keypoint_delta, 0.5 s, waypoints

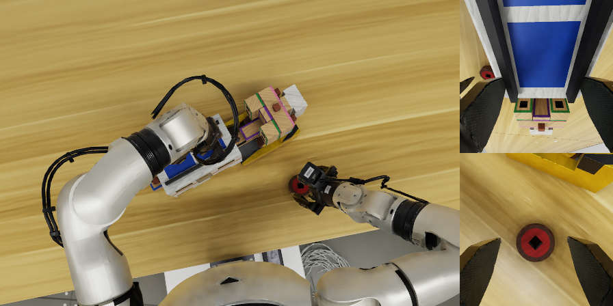R 160 826 100, -40 86 31, 60 0 80, 62. L -32 722 170, 21 97 11, -48 0 88, 64. Camera 894, 0 98 20, 100 0 0

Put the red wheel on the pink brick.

R501555501496502494508502504 L500500500520500464480500536
